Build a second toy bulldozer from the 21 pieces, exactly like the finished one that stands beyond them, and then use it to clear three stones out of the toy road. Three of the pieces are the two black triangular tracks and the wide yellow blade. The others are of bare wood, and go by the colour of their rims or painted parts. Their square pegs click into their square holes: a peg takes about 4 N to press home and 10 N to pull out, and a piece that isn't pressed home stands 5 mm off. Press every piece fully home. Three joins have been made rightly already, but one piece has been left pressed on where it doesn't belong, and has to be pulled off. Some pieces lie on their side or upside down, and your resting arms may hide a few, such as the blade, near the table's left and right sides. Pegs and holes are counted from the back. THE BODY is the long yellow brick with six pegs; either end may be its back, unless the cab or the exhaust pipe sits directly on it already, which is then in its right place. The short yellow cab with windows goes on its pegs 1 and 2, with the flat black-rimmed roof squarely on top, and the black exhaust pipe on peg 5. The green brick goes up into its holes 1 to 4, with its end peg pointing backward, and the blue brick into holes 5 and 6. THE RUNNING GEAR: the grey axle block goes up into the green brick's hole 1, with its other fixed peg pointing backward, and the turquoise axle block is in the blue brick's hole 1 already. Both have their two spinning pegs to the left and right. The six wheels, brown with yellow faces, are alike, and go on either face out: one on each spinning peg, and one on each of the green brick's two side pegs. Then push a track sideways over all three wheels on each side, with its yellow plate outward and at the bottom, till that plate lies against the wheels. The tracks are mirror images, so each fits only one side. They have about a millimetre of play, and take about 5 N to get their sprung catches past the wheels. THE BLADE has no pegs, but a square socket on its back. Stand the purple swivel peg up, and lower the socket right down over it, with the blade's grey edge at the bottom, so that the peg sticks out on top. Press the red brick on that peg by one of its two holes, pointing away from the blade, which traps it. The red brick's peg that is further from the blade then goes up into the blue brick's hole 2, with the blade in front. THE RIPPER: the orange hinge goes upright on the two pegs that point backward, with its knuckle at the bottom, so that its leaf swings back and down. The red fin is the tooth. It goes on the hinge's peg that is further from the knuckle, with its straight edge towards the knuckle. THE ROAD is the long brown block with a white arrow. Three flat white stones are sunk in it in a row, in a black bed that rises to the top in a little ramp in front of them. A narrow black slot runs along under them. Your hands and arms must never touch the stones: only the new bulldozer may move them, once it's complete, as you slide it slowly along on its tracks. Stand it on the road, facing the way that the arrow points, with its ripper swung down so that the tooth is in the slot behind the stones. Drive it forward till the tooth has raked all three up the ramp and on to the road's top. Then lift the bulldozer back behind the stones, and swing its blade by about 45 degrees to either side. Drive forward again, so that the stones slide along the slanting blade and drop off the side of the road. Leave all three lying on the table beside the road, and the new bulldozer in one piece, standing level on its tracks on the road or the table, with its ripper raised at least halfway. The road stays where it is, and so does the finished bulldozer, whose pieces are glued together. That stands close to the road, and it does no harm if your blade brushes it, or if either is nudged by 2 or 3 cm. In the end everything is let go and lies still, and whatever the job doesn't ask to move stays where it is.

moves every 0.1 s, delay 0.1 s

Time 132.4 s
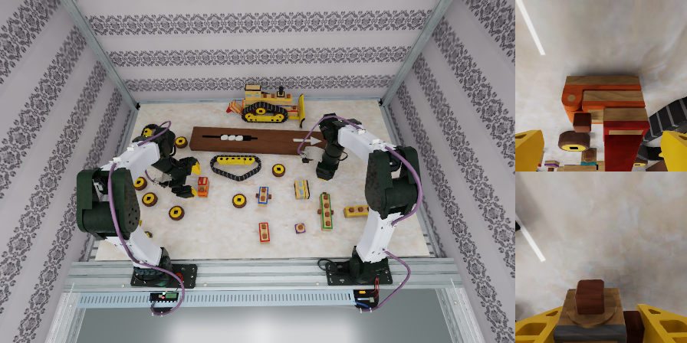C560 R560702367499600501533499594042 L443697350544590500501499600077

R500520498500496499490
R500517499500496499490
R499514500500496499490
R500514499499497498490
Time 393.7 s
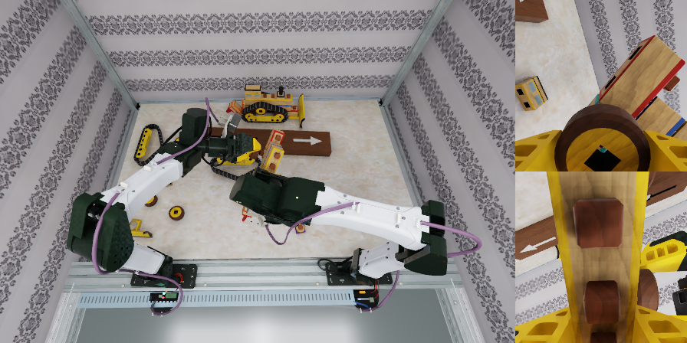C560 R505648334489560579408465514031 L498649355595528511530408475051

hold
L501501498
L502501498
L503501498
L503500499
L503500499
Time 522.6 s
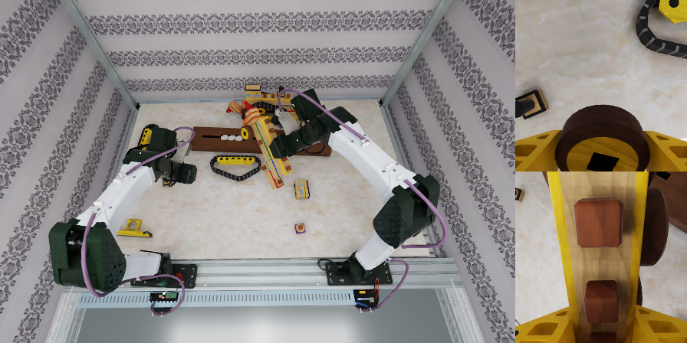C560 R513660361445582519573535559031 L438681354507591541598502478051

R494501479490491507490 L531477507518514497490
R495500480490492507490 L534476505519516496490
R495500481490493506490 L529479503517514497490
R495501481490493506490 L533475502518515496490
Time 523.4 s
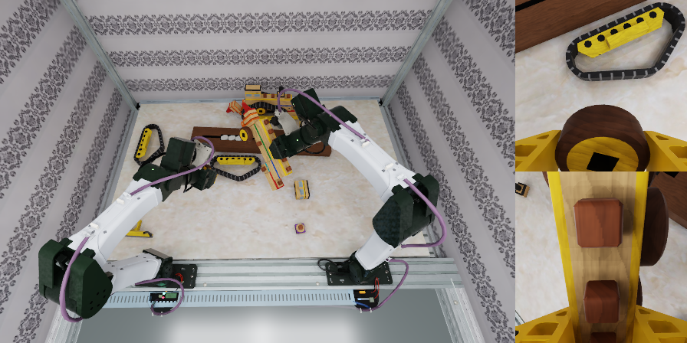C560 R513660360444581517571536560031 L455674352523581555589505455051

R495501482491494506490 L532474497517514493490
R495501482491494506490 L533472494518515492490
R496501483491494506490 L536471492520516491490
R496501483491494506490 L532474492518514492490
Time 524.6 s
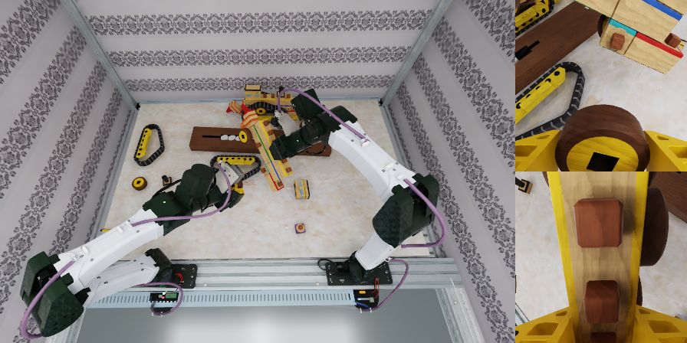C560 R513660359444581515570538560031 L483669338556558558565511425051

R496501487493495505490 L519475494514509489490
R496501487493495506490 L517476500512506490490
R496501487493495506490 L515478504511505491490
R496501487493495505490 L515481506510504492490
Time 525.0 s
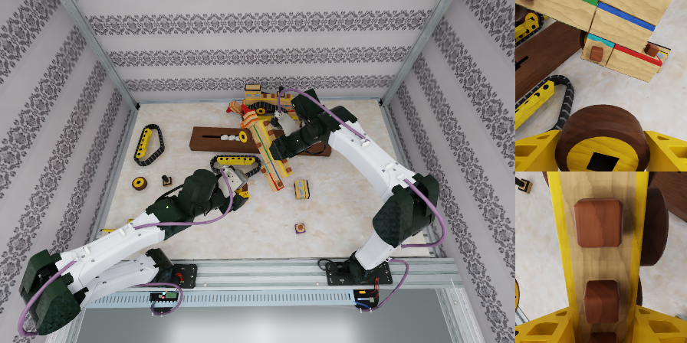C560 R513660359444581515570538560031 L486669336561554558563513423051

R496501487493495505490 L514486506508504493490
R496501487493495505490 L514488506508504494490
R496501487493495506490 L514487506508503494490
R496501487493495506490 L513485505508503494490
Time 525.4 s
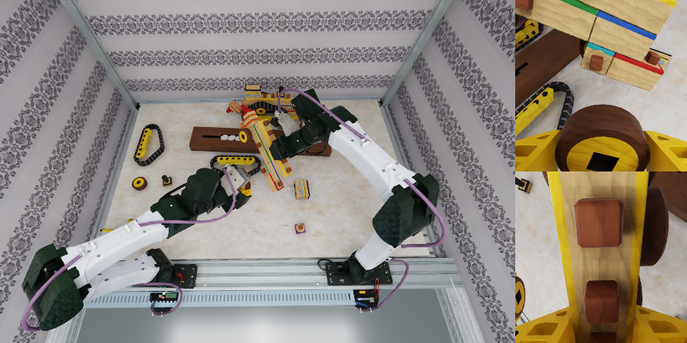C560 R513660359444581515570538560031 L488669338561553559562513423051

R496501487493496505490 L510484503508503494490
R496501488493496504490 L508482503508503494490
R497502488493496504490 L507481503508503494490
R496502488493496504490 L507482502508503494490
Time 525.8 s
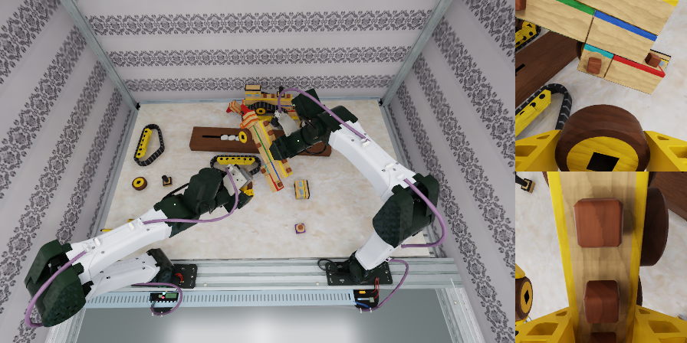C560 R513660359443581514570539561031 L489670339562553558562513423051

R496501489494496505490 L507482502508503494490
R496501489494496505490 L507482502508503494490
R496501489494496505490 L507482502507503494490
R496501489494496505490 L506483502507503494490
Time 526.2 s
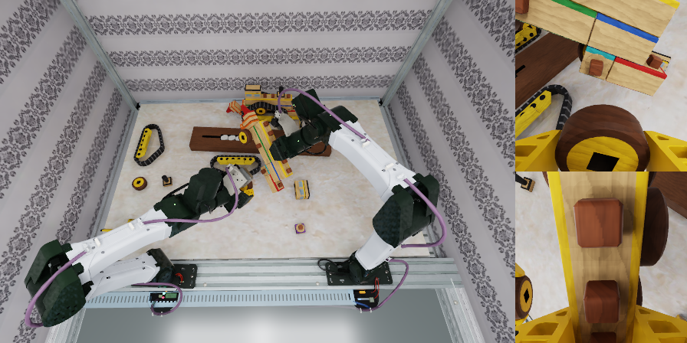C560 R513660359443581513570539560031 L489669339562552559562513423051

R496501489494496505490 L506484501507502495490
R496501489494496505490 L505485501506502495490
R496502490494497504490 L505486501506502495490
R497502491495497503490 L504486501506502495490
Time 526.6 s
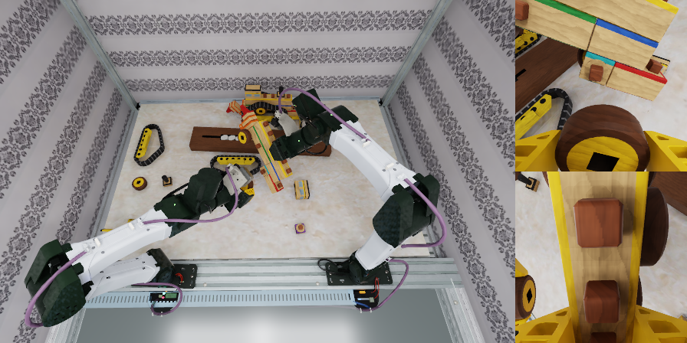C560 R512659358441580511567542561031 L490669339563551559562513422051

R498503493496498502490 L504486501506502495490
R499503494497499501490 L504487501505502496490
R499503495497499501490 L504488501505502496490
R499504496497499500490 L504487501505502496490
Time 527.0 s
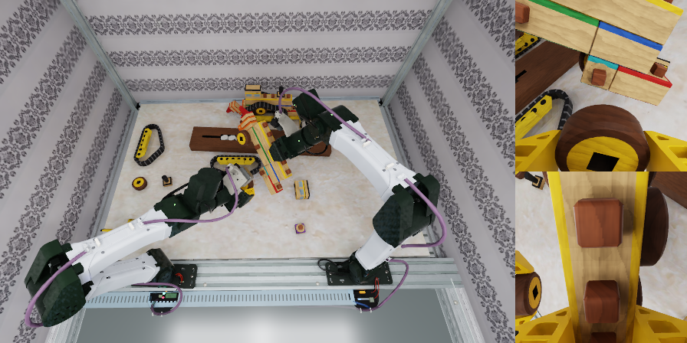C560 R512659357440579510567543561031 L490669339563551559562514422051

R499504496 L504488501505502496490
R499504496 L504488501505502496490
R499503496 L504488501505502496490
R499503496 L504488501505502496490
R499503496 L504488501505502496490
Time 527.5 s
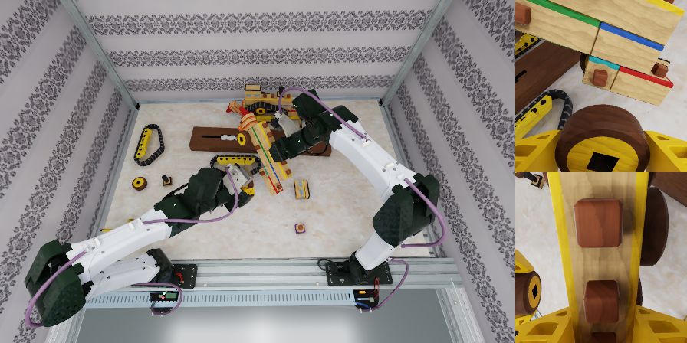C560 R512659357440579509567543561031 L490668339563550559562514422051

R499503497 L503489500505502496490
R499503496 L502491500504501497490
R499503496 L501494499502501498490
R499503497 L500494499
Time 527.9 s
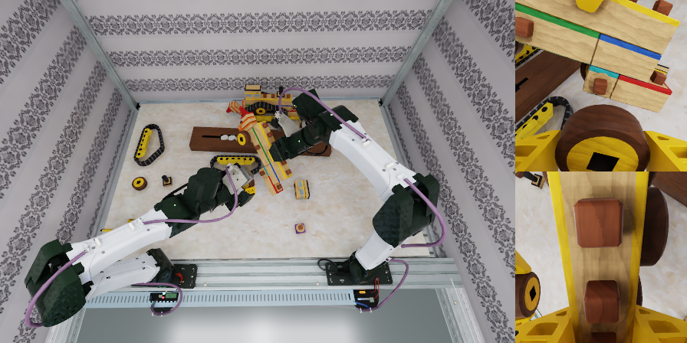C560 R512659357440579509567543561031 L491667339565547560561515422051

R499503497 L500495499
R499503496 L500494499
R499503497 L501496500500500497490
R499503497 L502497501498499495490
R499503497 L503498501496498494490
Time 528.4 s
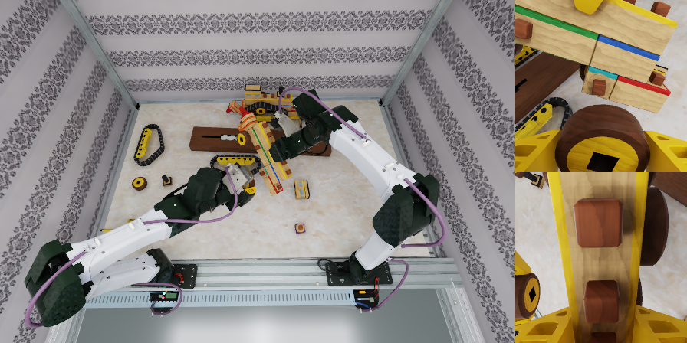C560 R512659357440579509567543561031 L491666339566547559560515422051

R499503497 L503500502495498493490
R499503497 L503503502494498493490
R499502497 L503505502493498494490
R499501497 L503506502493497495490
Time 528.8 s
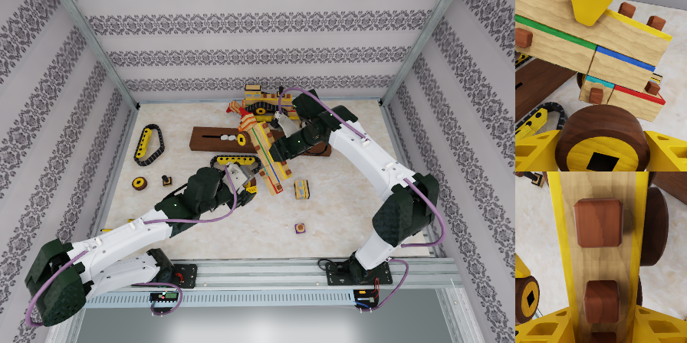C560 R512660357440580508566544561031 L493666339568545558561509421051

R499501498 L502505503493497495490
L504505507495497496490
L507506509496497497490
L506505509497497498490
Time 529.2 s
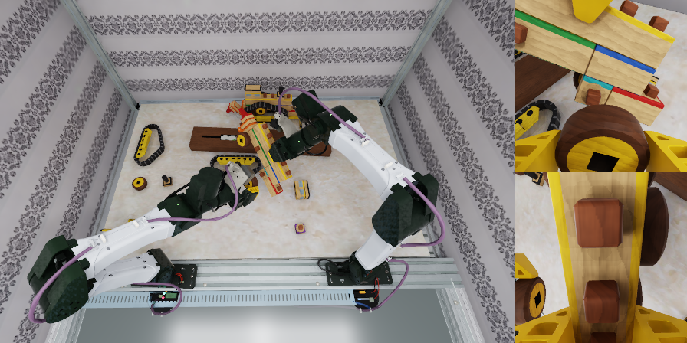C560 R512660356440580508566544560031 L494668340568546557562505422051

L506501510499497497490
L507496510500497497490
L507495511501496497490
L507496512500496497490
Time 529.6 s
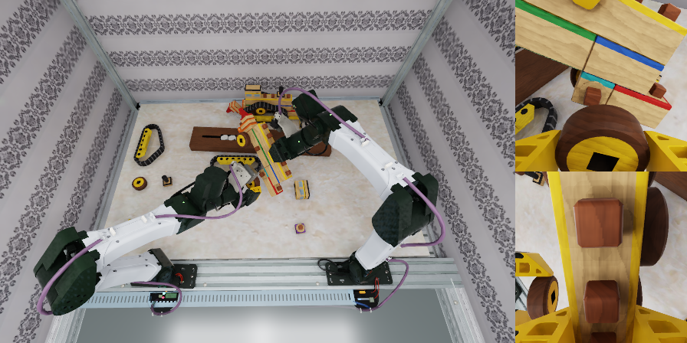C560 R512660356440579508566544560031 L495671341568547556562504422051

L507494513501496497490
L508492513501496497490
L506489512502496497490
L505486511502496496490
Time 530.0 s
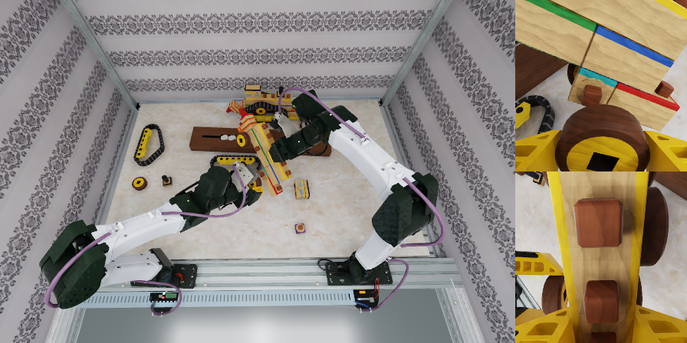C560 R512660356440579507566545560031 L497674343567549556562503422051

L504486510502496496490
L503487509502496497490
L503488509501496497490
L503489508501496497490
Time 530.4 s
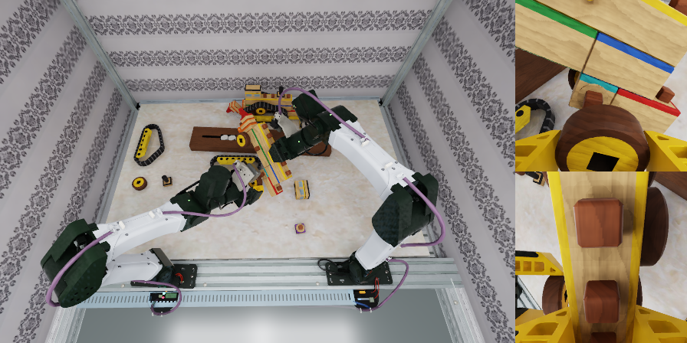C560 R512660356440579507566545560031 L497673343568547557563503422051

L503489508501496497490
L502490508501496498490
L502490508501496498490
L502490508501496498490
L502490508501496498490
L502490508501496498490
L502490508501496498490
L502492506501497498490
L501496503
hold
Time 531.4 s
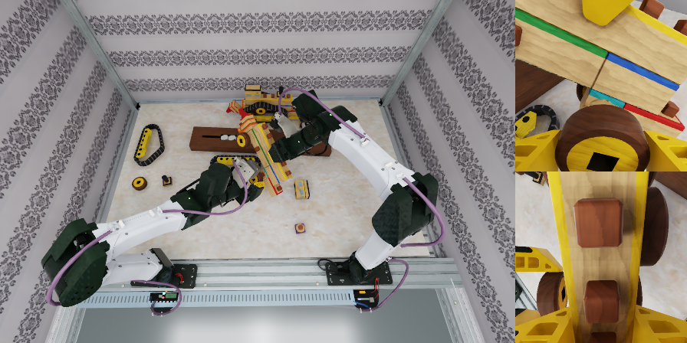C560 R512660356440579507566545560031 L497670345567545559565503424051

hold
hold
L502502501499499499490
L504504503499498498490
L505505504498497498490
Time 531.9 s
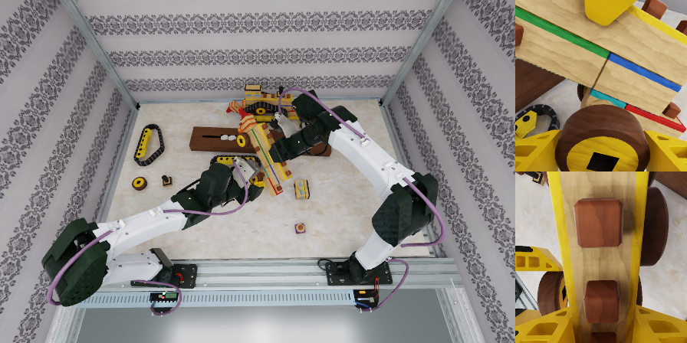C560 R512660356440579507566545560031 L498671345566546559566502425051

L505504505498497497490
L503501504499497497490
L502498503500498497490
L501496502
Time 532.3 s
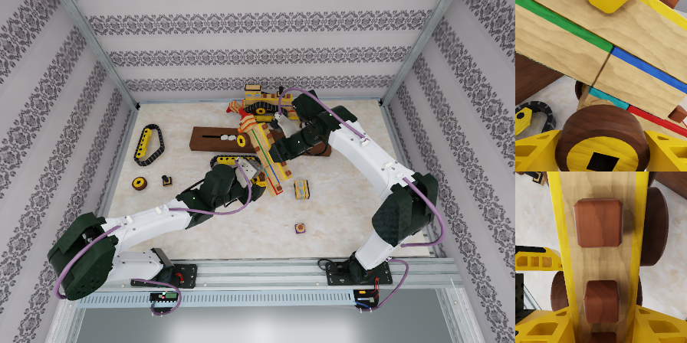C560 R512660356440579507566545560031 L499673346565546560568499427051

L501497501
hold
hold
hold
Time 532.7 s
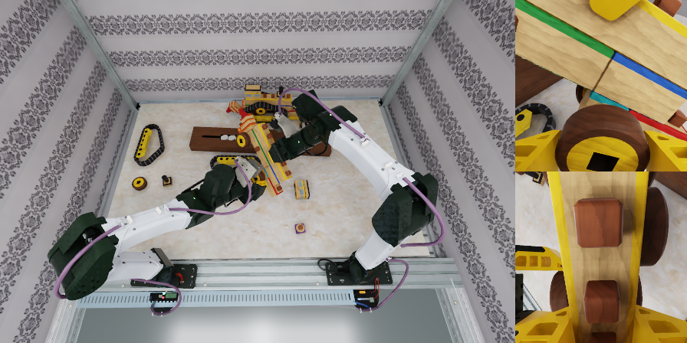C560 R512660356440579507566545560031 L499672346566545560568499427051

L501498502
L501498503501500499490
L501499503
L501499502
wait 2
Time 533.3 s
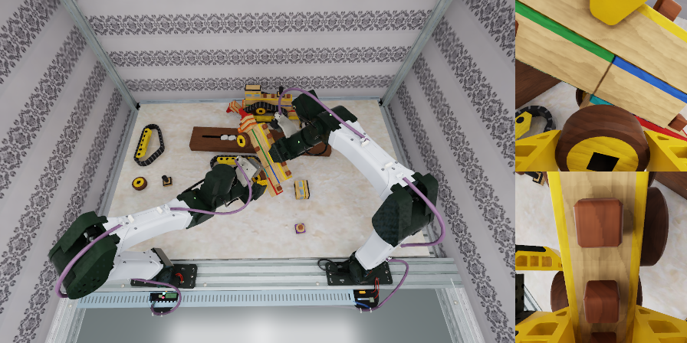C560 R512660356440579507566545560031 L499672347566544561568499427051

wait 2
L499501501
L500502502501499501490
L499502502
L499502502
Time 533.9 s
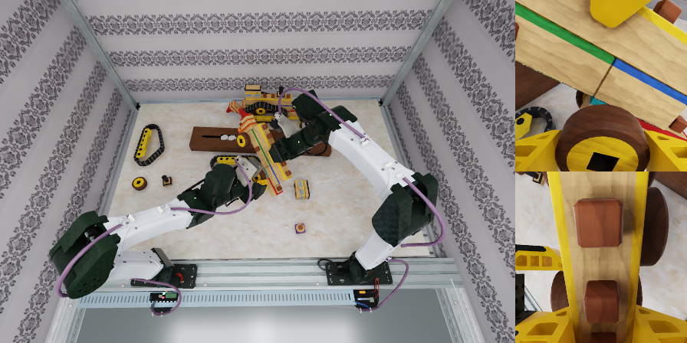C560 R512660356440579507566545560031 L500672347566544561568499427051

hold
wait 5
L500501499
L501502498
L501501498
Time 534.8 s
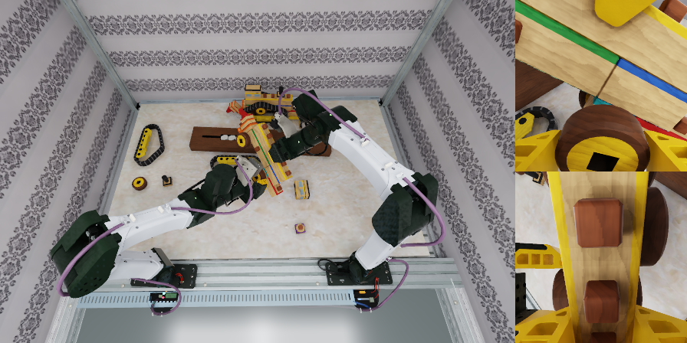C560 R512660356440579507566545560031 L499672348565544562569499428051

L501502498
L500502499
L500502499
L500502499
L500502499
L500502499
L500501498
L500501498
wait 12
L499502499499502500490
L499503499498503500490
L498502500498503500490
L499503499498503500490
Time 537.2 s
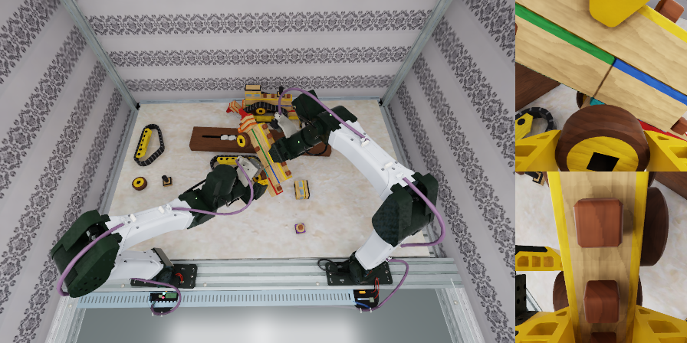C560 R512660356440579507566545560031 L500672347566544561568499427051

L499503499
L498503500
L498502500
L498503500
L498502500
L498502500
L498502500
L498503500
L498503500
